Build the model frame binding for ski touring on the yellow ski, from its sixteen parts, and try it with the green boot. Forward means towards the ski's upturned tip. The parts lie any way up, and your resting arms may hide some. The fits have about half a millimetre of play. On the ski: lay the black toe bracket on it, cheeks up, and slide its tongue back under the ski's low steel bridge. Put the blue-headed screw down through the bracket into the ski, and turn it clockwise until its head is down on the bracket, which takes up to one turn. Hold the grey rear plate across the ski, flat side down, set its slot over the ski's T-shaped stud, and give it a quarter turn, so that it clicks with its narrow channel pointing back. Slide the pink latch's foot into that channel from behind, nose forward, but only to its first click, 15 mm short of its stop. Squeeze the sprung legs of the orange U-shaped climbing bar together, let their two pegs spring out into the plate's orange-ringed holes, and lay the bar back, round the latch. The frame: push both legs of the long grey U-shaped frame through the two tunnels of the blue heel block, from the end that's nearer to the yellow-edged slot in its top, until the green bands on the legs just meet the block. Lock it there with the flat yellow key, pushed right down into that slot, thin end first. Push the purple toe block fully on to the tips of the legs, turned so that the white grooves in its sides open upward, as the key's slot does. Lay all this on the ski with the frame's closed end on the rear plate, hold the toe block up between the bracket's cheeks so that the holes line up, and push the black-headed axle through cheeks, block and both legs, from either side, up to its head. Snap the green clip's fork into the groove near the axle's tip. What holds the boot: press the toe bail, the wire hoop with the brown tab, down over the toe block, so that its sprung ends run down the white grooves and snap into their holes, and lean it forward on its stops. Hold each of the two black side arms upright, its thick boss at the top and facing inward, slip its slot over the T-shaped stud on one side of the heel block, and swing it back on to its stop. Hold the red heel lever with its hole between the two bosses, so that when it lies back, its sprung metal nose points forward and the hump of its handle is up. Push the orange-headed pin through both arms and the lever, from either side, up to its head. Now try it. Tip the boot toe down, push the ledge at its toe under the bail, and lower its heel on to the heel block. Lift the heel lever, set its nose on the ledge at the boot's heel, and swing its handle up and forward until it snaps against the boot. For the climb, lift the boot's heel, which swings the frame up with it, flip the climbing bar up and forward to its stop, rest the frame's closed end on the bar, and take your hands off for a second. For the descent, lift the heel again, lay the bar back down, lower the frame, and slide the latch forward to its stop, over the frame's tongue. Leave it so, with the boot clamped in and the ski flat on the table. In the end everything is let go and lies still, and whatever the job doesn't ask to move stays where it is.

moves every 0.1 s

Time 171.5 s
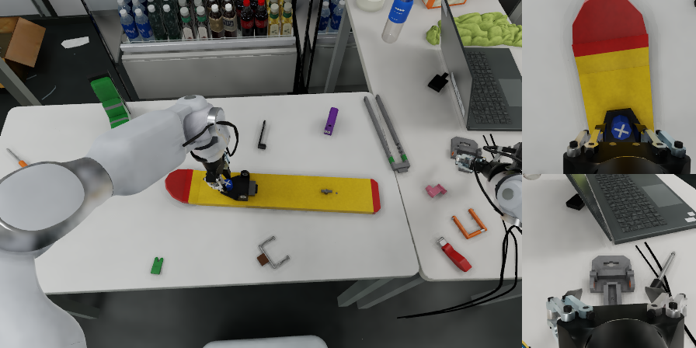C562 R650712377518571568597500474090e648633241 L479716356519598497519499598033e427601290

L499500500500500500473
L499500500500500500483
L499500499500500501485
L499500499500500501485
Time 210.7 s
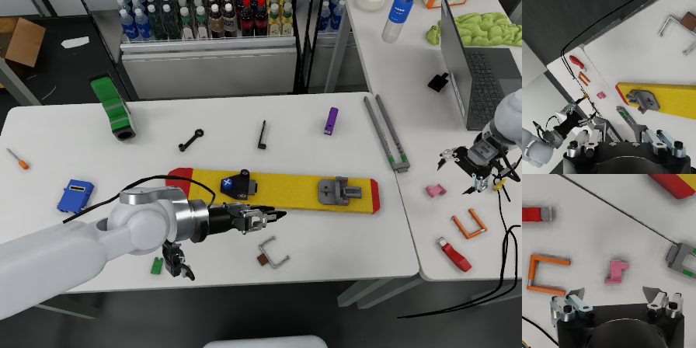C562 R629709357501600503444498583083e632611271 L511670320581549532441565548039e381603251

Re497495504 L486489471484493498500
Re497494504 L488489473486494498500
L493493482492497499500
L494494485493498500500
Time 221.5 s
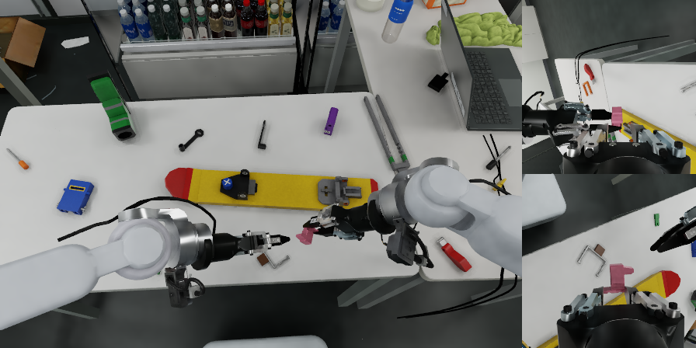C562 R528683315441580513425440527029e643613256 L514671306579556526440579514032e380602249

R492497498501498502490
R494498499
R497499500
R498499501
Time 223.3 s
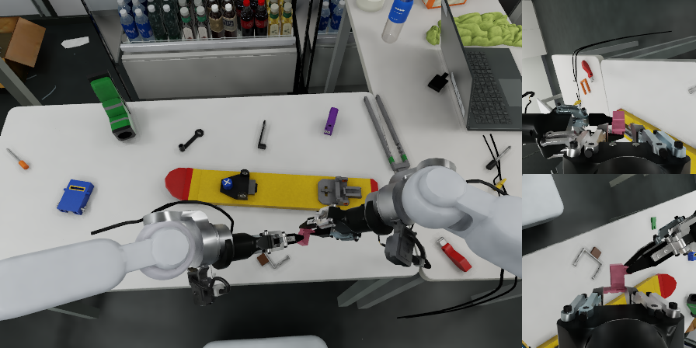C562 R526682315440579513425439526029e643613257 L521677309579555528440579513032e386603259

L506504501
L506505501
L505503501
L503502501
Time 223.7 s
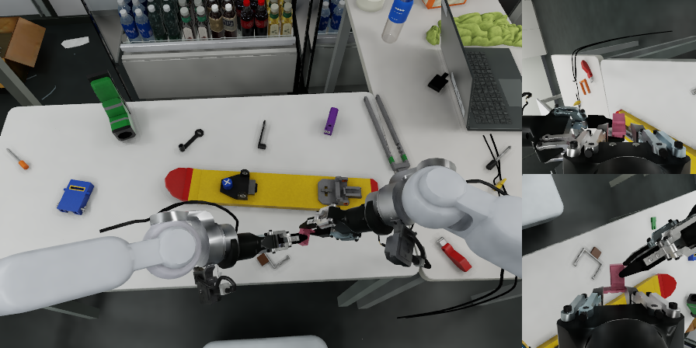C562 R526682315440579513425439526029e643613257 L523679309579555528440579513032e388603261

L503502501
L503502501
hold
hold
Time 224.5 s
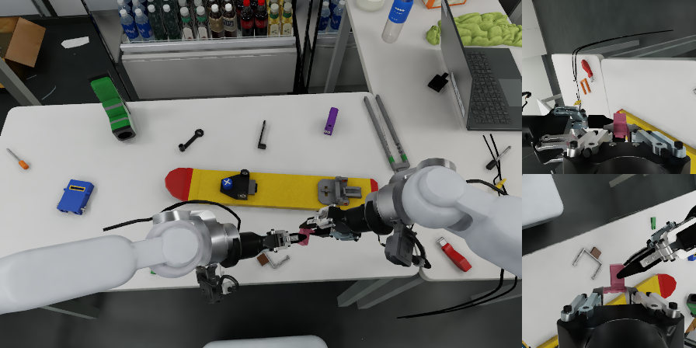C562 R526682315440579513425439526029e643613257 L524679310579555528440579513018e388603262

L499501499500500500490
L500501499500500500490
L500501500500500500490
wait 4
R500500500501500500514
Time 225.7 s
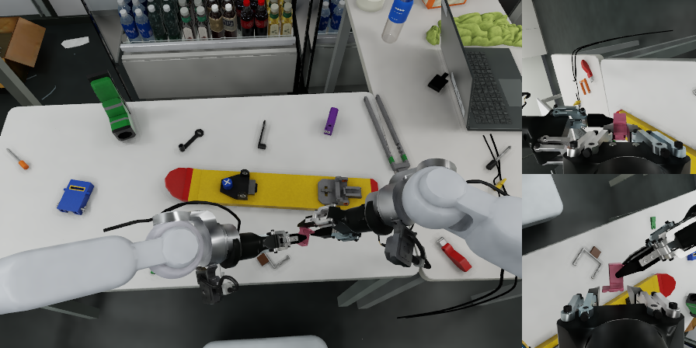C562 R526682315440579513425439525040e643613256 L524679310579555528440579513018e388603262

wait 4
R503495499
R507490498
R510485498
R511484497
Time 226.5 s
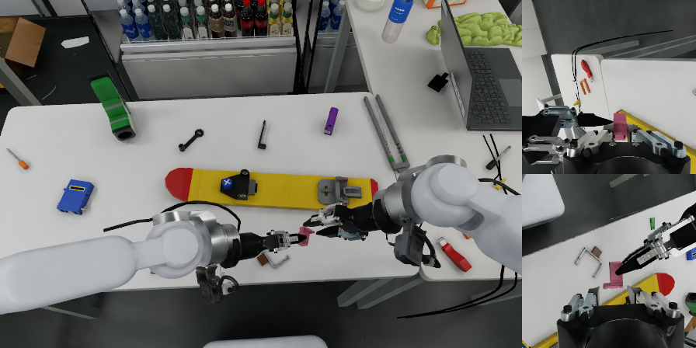C562 R529678314440579513425439525040e644612254 L524679310579555528440579513018e388603262

R512483498
R512483498
R506490499 L498500505496500498490
R501497499 L496500511492499496490
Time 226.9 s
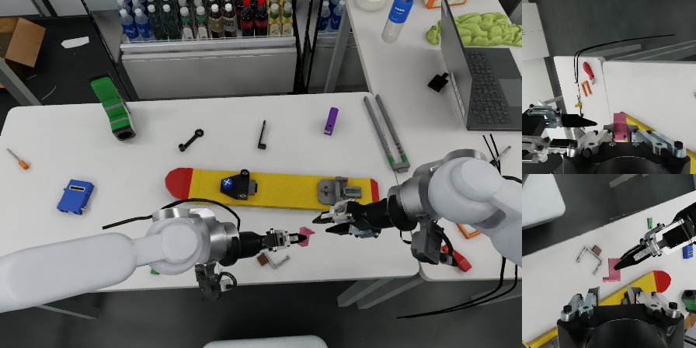C562 R533673314440579513425439525040e646611250 L524679310580555525442581510018e389604263

L497501522489498494490
L500502525486498493490
L508503528484497493490
L515502526483497493490
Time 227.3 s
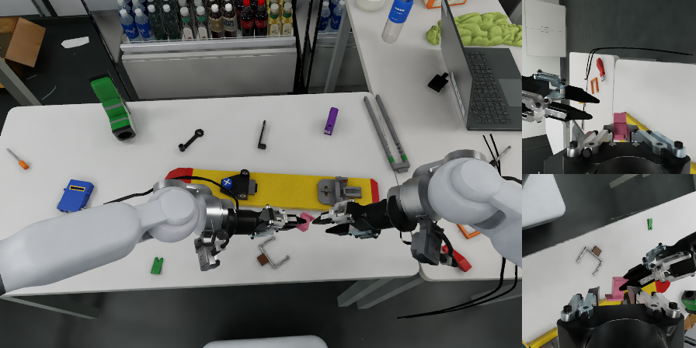C562 R533673314440579513425439525040e646611250 L526679319585550516451587490018e393606268

L519502524483498494490
L520502524483498495490
L522502523483498497490
L523502523483498497490
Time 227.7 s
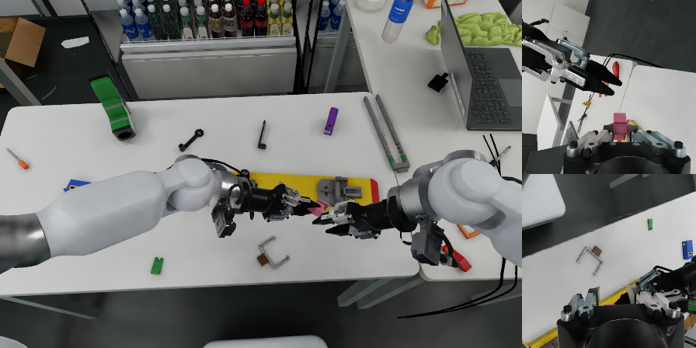C562 R533673313440579513425439525040e646611250 L535679328589546505458584466018e403609278

L524502522483498497490
L523504522483497499490
L525505522483496500490
L526505521483496500490
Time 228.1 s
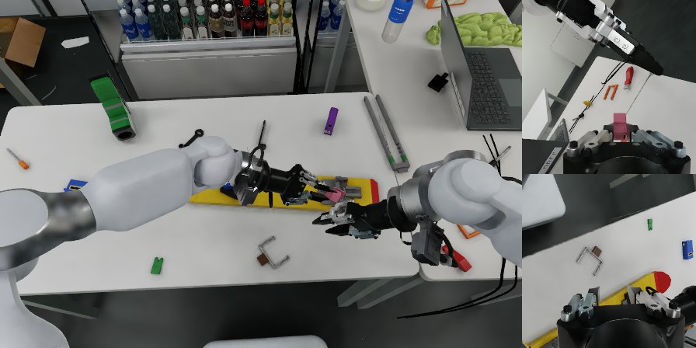C562 R533673313440579513425439525040e646611250 L545680336590543497463573443018e416612286

L526508519483496501490
L525509519483495501490
L526511518483494502490
L526514517483493503490
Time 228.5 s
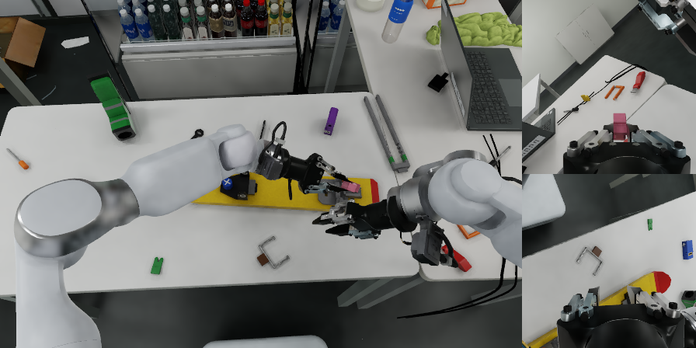C562 R533673313440579513425439525040e646611250 L556684342590543492466555423018e430618292

L526515515484493503490
L525516513484492503490
L524519511484492504490
L524520509484492504490
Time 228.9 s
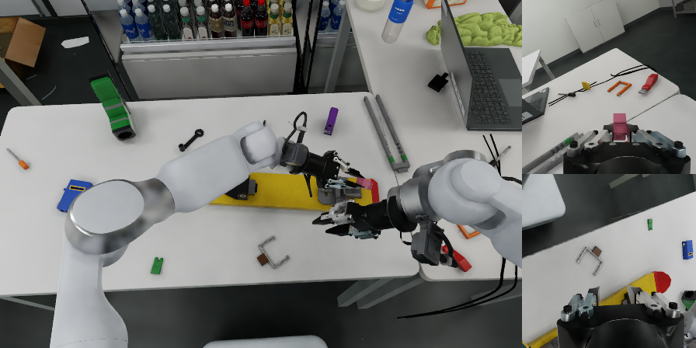C562 R533673313440579513425439525040e646611250 L566691347589545491474533409018e442625294

L523521509485491504490
L522521508485490504490
L521521507486490504490
L519519506488492503490e526509499
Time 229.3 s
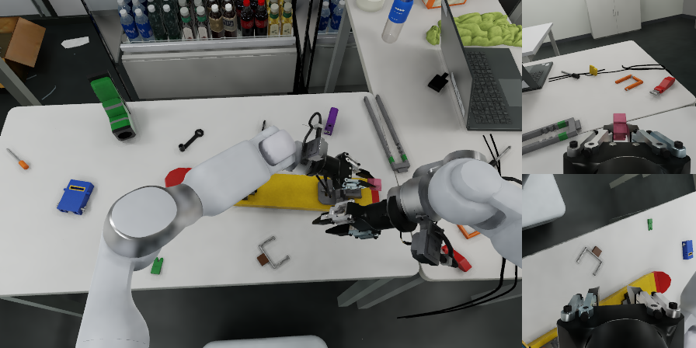C562 R533673313440579513425439525040e646611250 L575698351588548493486512402018e452631295

L514515504491494502490e521505499
L504518504494496503490
L498517503495497502490
L499512502496497500490e501513497
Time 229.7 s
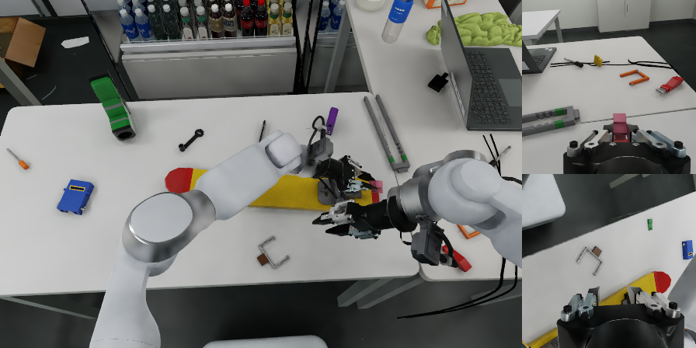C562 R533673313440579513425439525040e646611250 L577705352587550494491503400018e457636294

L500509501497497500490
L500509500498498501490
L500506500
L498504500
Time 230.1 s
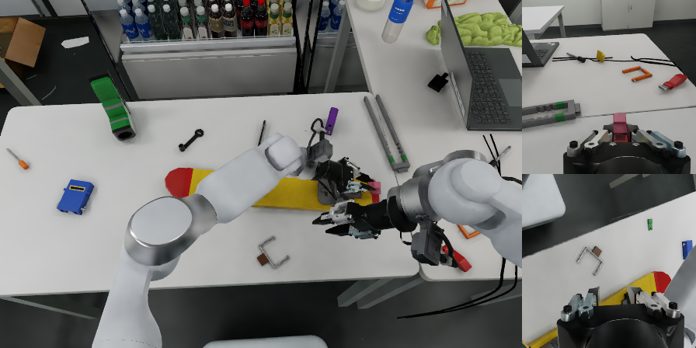C562 R533673313440579513425439525040e646611250 L577707353586550495493501400018e457638293

L497505500
L496508499
L497507499
L498504499
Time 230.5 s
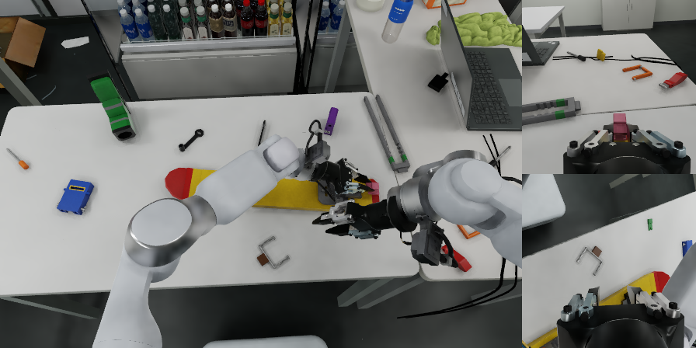C562 R533673313440579513425439525040e646611250 L576708353586550495493501400018e457640293

L498503499
L499503499
L499502499
L499502499
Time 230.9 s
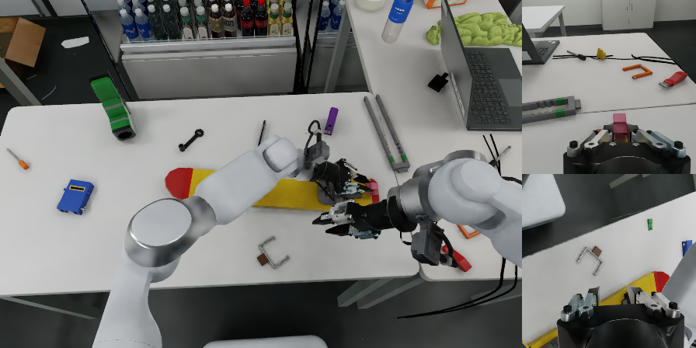C562 R533673313440579513425439525040e646611250 L576709353586550495493501400018e457640293

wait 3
R506490503
R513481506502500500500
R519489519506500499500
R522502526507500498500
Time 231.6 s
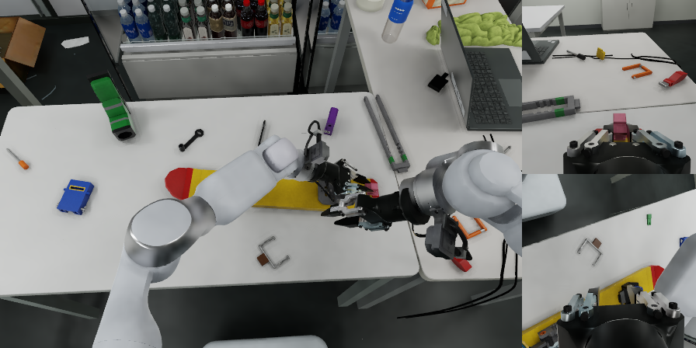C562 R538669318440579517424438521040e647611248 L576709353586550495493501400018e457640293

R523509528506500498500
R515507517503501499500
R515505518503501500500
R520504524506499499500
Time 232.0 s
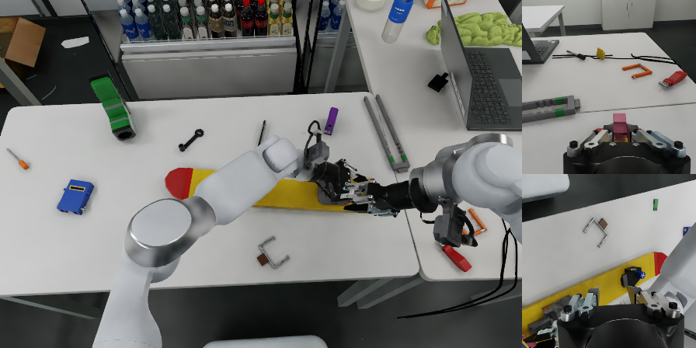C562 R544671327441578522423438516040e648612247 L576709353586550495493501400018e457640293

R525505530507500498500
R517503520504501499500
R517503519504501499500
R521502525506499499500
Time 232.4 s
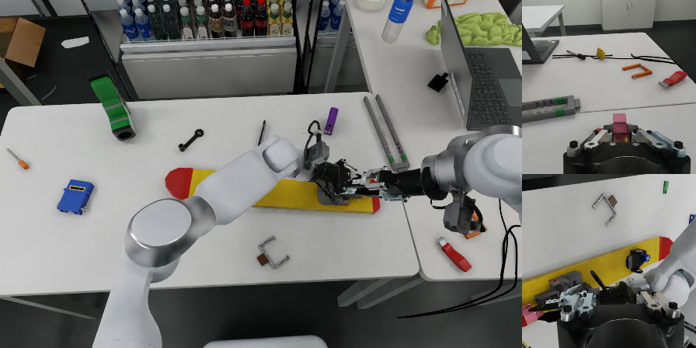C562 R552672337442576529422438510040e648612247 L576709353586550495493501400018e457640293

R525502529506500499500
R517502521504501499500
R516504519504500499500
R519505524506499499500
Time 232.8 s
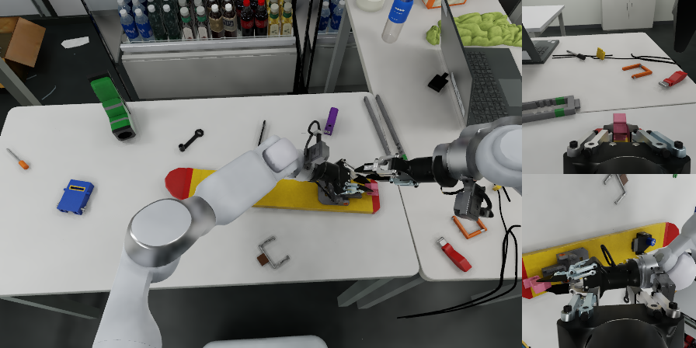C562 R559673346443574535422438504040e648613247 L576709353586550495493501400018e457640293

R524507529506500498500
R516506519504500499500
R514510517504500499500
R518517521505500498500
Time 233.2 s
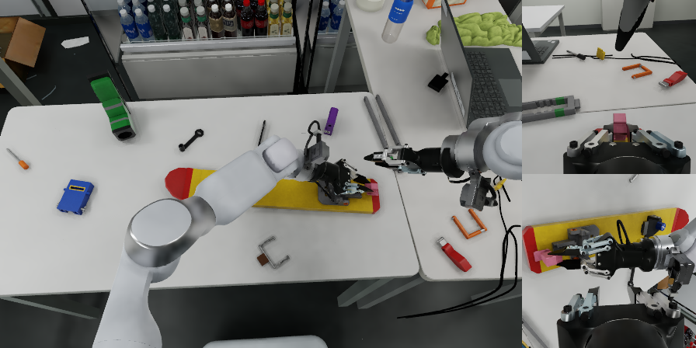C562 R566675356444572541421439498040e647614248 L576709353586550495493501400018e457640293

R521521524506500498500
R514515516504500499500
R512520512503501499500
R511527514506500499500
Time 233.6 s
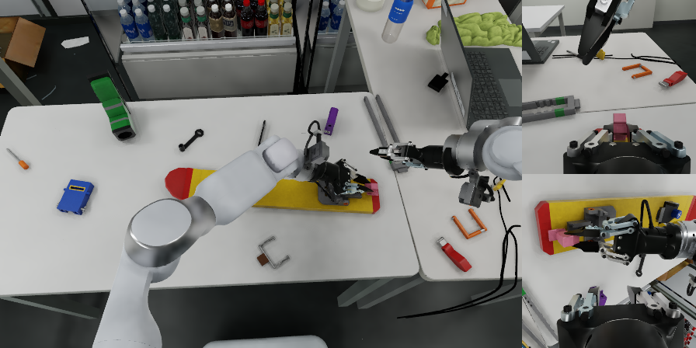C562 R572682363445569547420441493040e646616249 L576709353586550495493501400018e457640293

R513535514506500499500
R510525508
R508525507503500498500
R507527509505499498500
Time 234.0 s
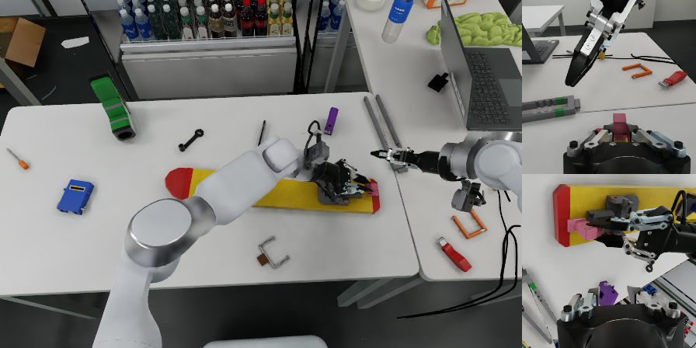C562 R575692368446566552419443488040e646619251 L576709353586550495493501400018e457640293

R507531505503499499500
R507525505503500499500
R505517504
R503514502501500499500e498499505
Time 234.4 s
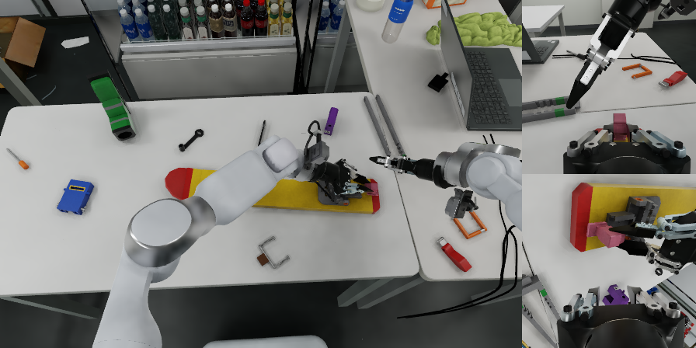C562 R577700370446564555418444485040e645621252 L576709353586550495493501400018e457640293

R503512504502500499500e498499505
R503511503
R503509503501500500500
R502510502502500500500
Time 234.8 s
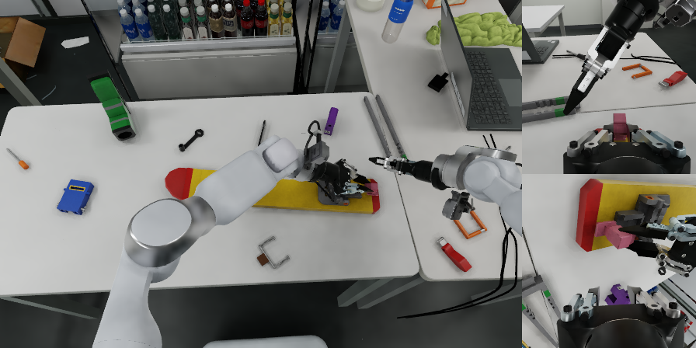C562 R578703372446562557418445483040e644622253 L576709353586550495493501400018e457640293

R503511501
R502510501500500499500
R502508502
R501506501
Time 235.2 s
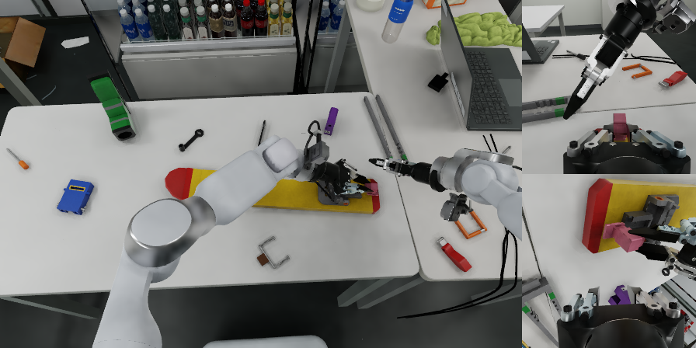C562 R579705372447562557418445483040e644622254 L576709353586550495493501400018e457640293

R500504500
R500503500
R500502500
R500502500
R500502499
R500502499
hold
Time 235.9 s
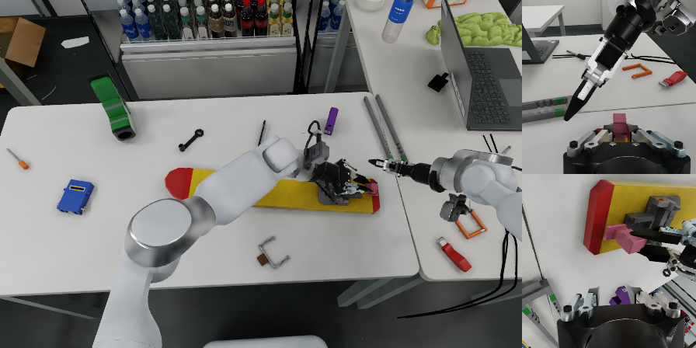C562 R579706372447562557418445483040e644623254 L576709353586550495493501400018e457640293

hold
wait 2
L497504500
L494508501499499500490
L494509501
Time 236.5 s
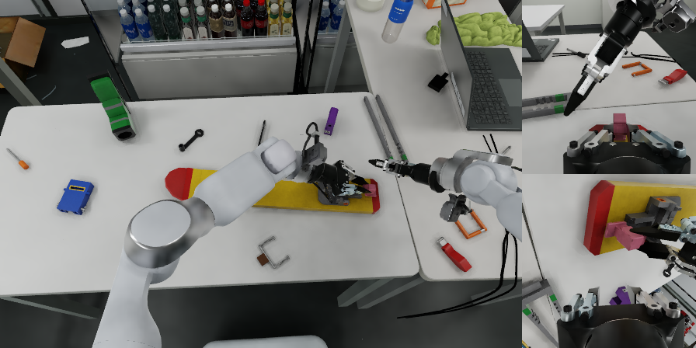C562 R579706372447563557418446483040e644623254 L574711352586550495494500400018e457641292

L495504501
L497501501
L496500501e500491503
L496499500e500490503
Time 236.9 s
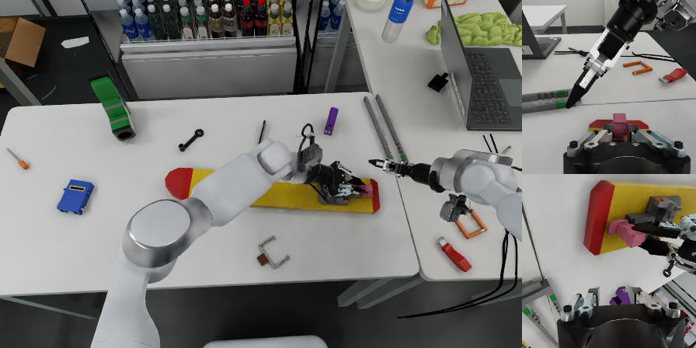C562 R579706372447563557418446483040e644623254 L573712353587549495495499400018e456640292

L495501501
L496500501
L494500502
L493501503
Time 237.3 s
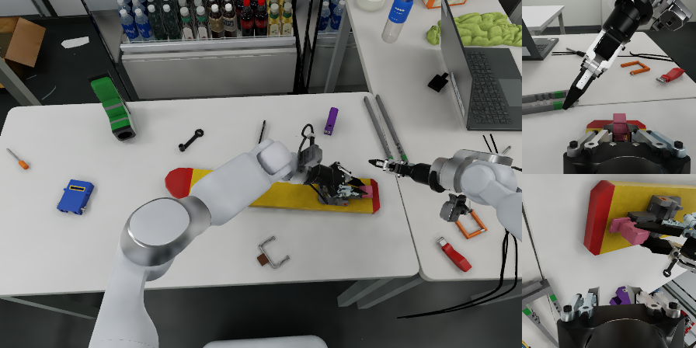C562 R579706372447563557418446483040e644623254 L573711352587549494493500400018e455639293

L492501504
L490502505e498492502
L491502505e499492502
L493503505
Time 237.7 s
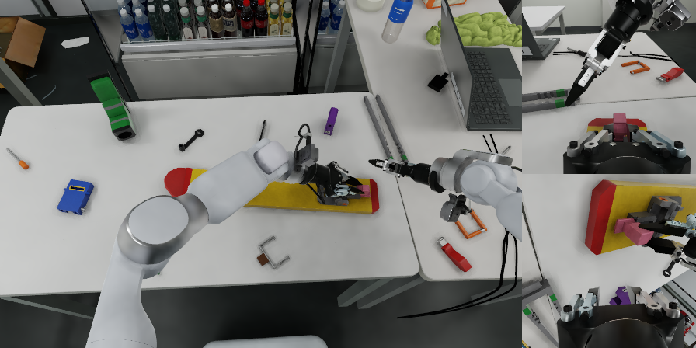C562 R579706372447563557418446483040e644623254 L571711352587549494494500400018e455637293

L497502503
L497502503
L497502503
L497501503
L497501503
L497501503
L497502503
L497502503
L497501503
L497501502
L497502502
L500502502
L503501502
L503501501
L506501499500501500490
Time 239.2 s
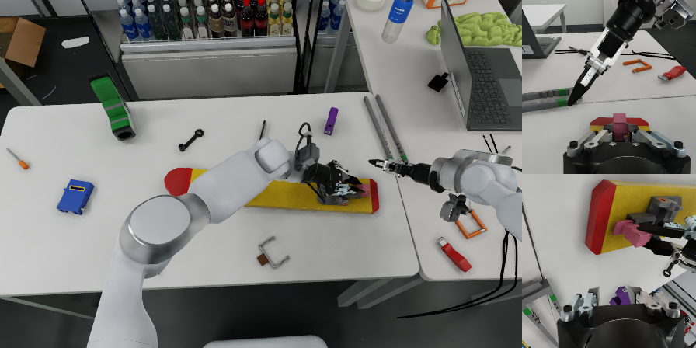C562 R579706372447563557418446483040e644623254 L571711353586550495494500400018e456637293

L509501498
L508501498
L505501497
L503500496
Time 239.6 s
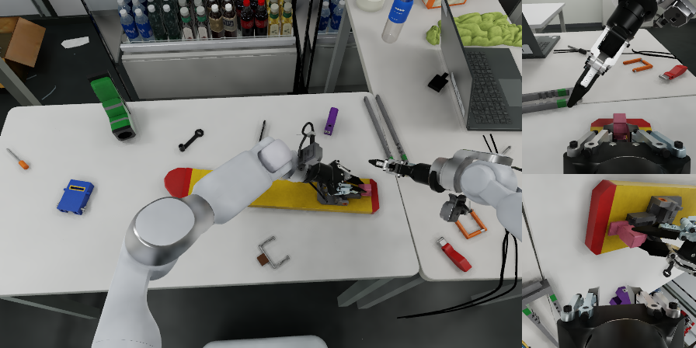C562 R579706372447563557418446483040e644623254 L572712353586551495494500400018e457638293

L503499497
L503498497
L503498498
L503498498
L502499499
hold
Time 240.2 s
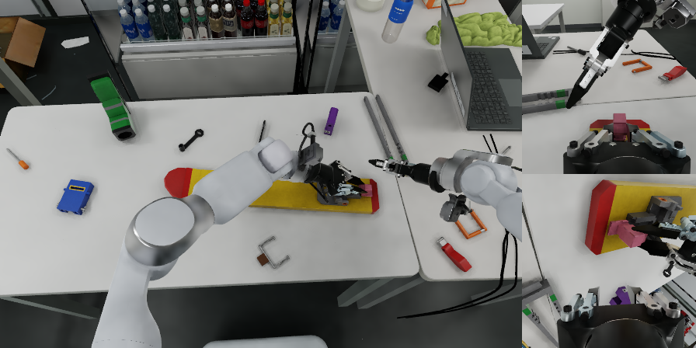C562 R579706372447563557418446483040e644623254 L573712353586550494493500400018e457638293

hold
hold
hold
L498500500500500499490
L496499501500500498490
